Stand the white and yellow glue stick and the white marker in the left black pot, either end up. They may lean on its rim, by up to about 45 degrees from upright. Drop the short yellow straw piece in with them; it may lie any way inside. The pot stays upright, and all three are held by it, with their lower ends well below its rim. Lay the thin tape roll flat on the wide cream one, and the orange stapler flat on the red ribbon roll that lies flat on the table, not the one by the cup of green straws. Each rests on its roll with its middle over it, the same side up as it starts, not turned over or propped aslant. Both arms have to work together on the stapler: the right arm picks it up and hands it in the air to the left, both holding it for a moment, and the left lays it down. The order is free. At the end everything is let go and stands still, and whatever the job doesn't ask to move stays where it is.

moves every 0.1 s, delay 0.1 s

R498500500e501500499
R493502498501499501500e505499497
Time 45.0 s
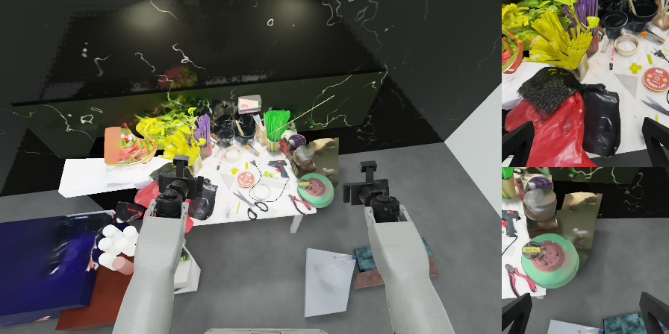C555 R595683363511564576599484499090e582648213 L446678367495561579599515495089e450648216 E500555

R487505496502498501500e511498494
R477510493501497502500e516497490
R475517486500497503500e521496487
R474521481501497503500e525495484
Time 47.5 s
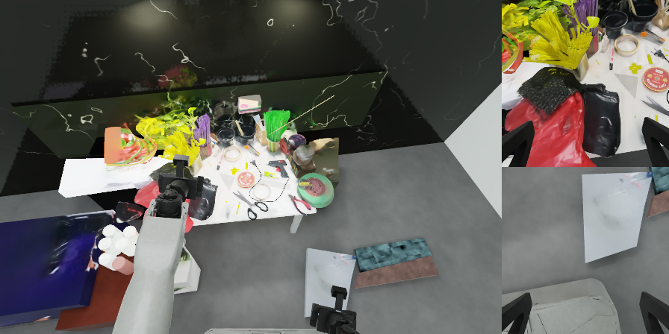C555 R568742273508590543598501479090e625630186 L446678367495561579599515495089e450648216 E500555

R501500498
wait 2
B505499504
B510498507
B515497510
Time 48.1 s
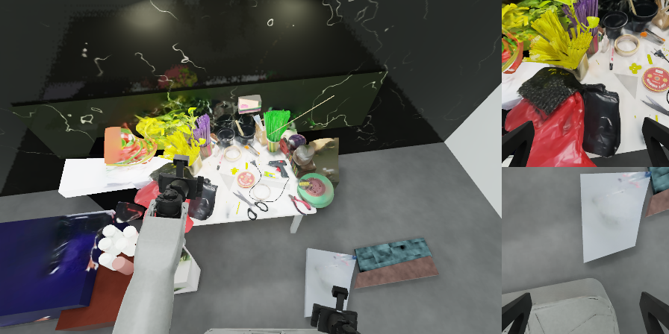C555 R568742273509590542598500479090e625629187 L446678368495561579599515495089e450648216 E500555

B518496511
B519496511
B519496512
B519496512
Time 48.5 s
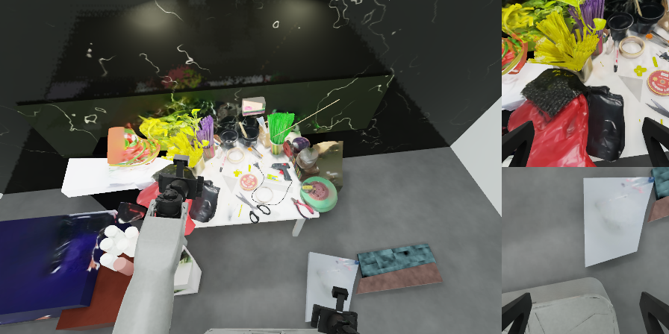C556 R568747269508590542598500480090e626635184 L446683364494561579599515496089e451654212 E500555

B519496512
B519496511
B519495511
B519495511
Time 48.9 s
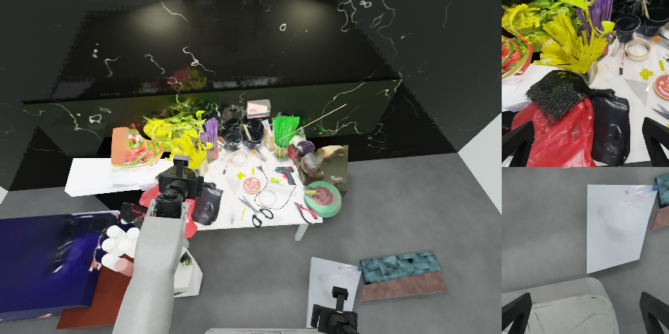C556 R565747263508590542598500480090e623634178 L443683358494561579599515496089e448653206 E500555

B519495512
B519496512
B519496512
B519496511
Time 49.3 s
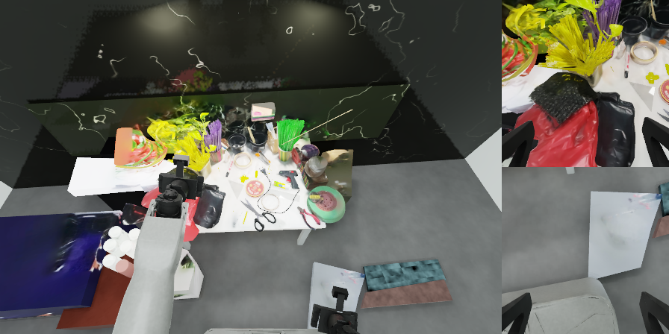C556 R565746262508590542598500480090e623633177 L442681356494561579599515496089e448652204 E500555

B519495511
B519495511
B519495512
B519496512
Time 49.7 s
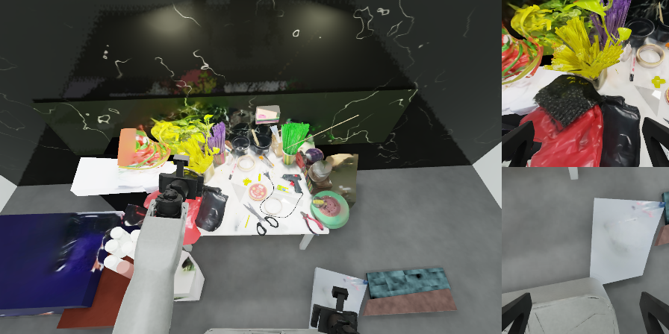C556 R571746270508590542598500480090e629633185 L448682364494561579599515496089e454652212 E500555

B518496512
B518496512
B518495511
B519495511
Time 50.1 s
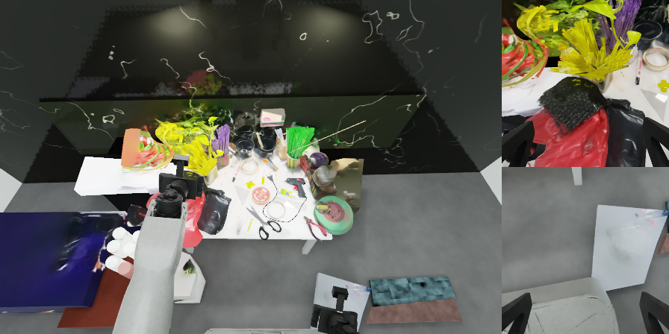C555 R572746270508590542598500481090e631633185 L448681363493561579599515497089e455652211 E500555

B519495511
B519495511
B519496512
B519496512
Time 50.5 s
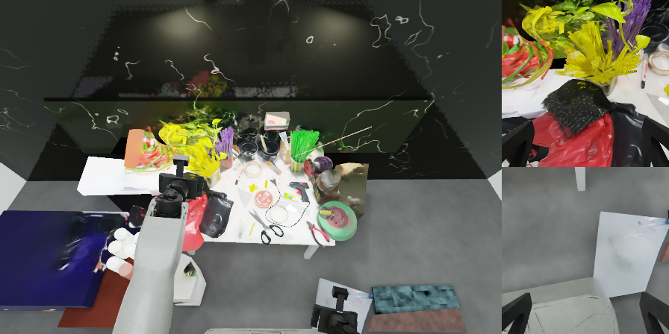C555 R570744270508590542598500480090e628631185 L447680364494561579599515496089e453650212 E500555

B519496511
B519495511
B519495511
B519495511
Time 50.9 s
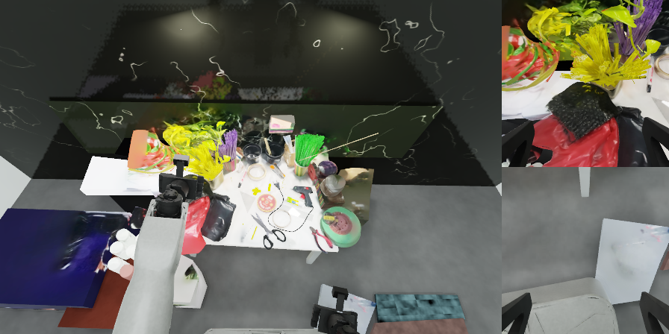C556 R568745269508590542598500480090e626632184 L445681363494561579599515496089e450651211 E500555

B519495512
B519496512
B519496512
B519496512
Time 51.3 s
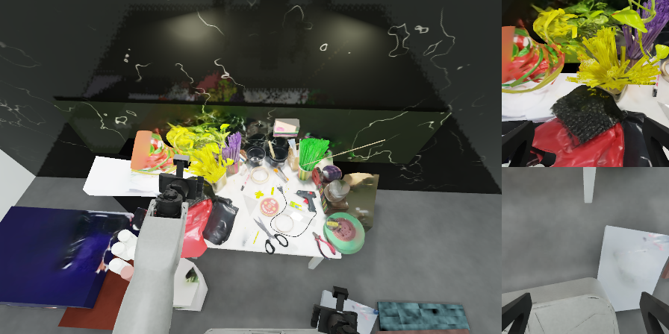C556 R565747268509590542598500479090e622634183 L443682364495561579599515495089e447653212 E500555

B519496511
B519496511
B519496511
B519496511
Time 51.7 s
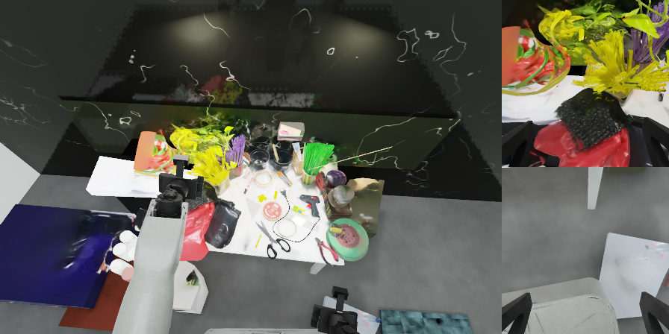C556 R566746269509590542598500479090e624633184 L444681364495561579599515496089e449652212 E500555

B519496512
B519496512
B519496512
B519496512
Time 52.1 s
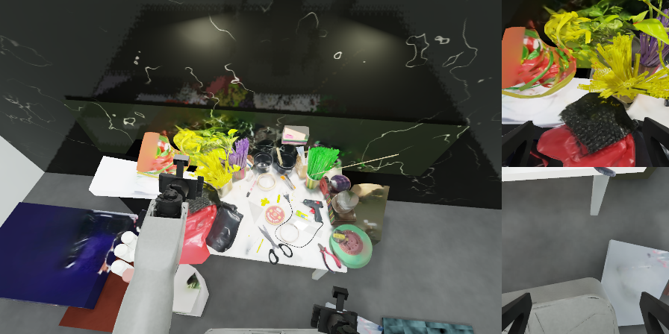C556 R571745269508590542598500481090e629632185 L447681363494561579599515497089e454651211 E500555

B519496511
B519497511
B519497511
B519497511
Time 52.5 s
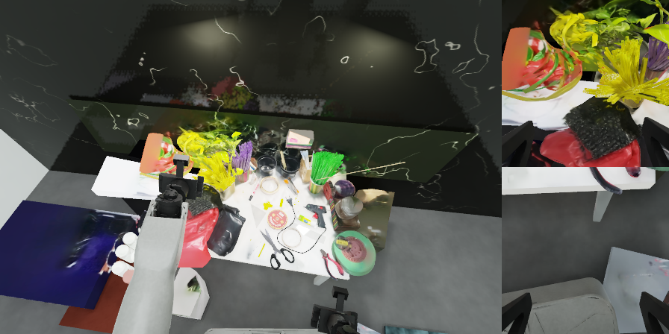C555 R567743270508590542598500480090e625630185 L445679364494561579599515496089e450649213 E500555

B519497512
B519497512
B519497512
B519497511
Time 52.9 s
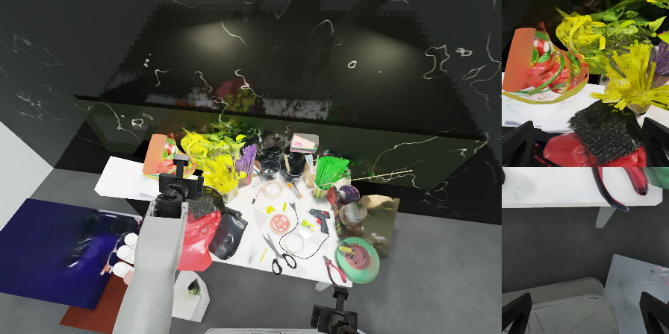C555 R567744269508590542598500480090e625631184 L444680363494561579599515496089e449650211 E500555

B519497511
B519497511
B519497511
B519497512
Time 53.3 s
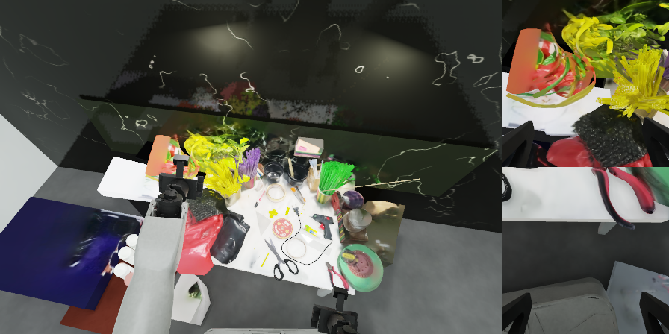C556 R568744268508590542598500480090e626631183 L445680362494561579599515497089e450650210 E500555

B519497512
B519497511
B519497511
B519497511
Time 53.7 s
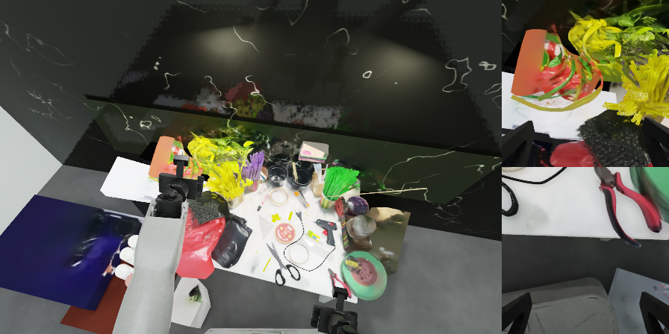C556 R566744268509590542598500480090e624632183 L444680363494561579599515496089e449651211 E500555

B519497512
B519497512
B519497512
B519497511
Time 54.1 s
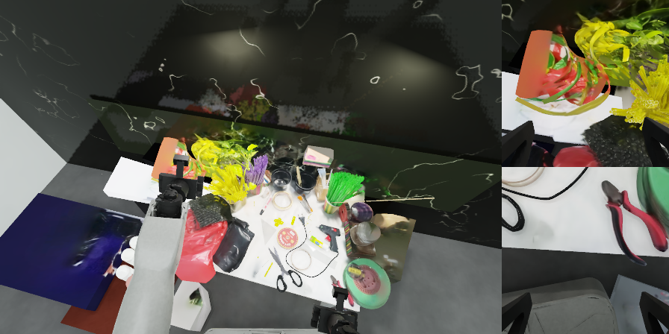C556 R566744271508590542598500480090e624632186 L443680365494561579599515496089e449651213 E500555

B519497511
B520497511
B520497511
B520496512
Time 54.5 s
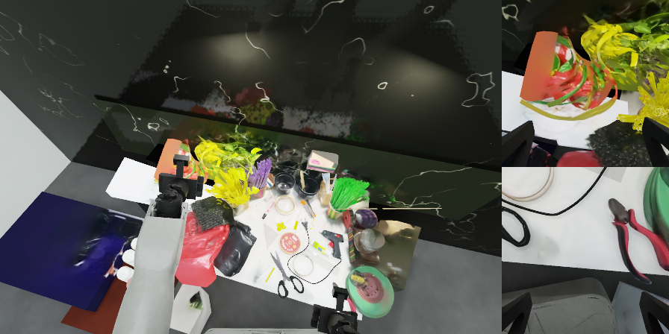C555 R569744270508590542598500481090e627632185 L445680363494561579599515497089e452651211 E500555

B519496512
B519496512
B519497511
B519497511
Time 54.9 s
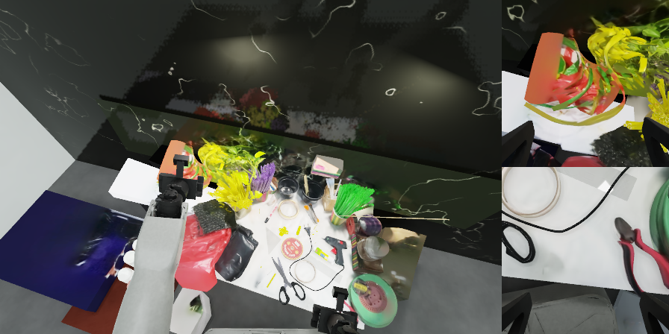C555 R570740268508590542598500480090e628627183 L447675363494561579599515496089e453646211 E500555

B519497512
B519497512
B519497512
B519497511
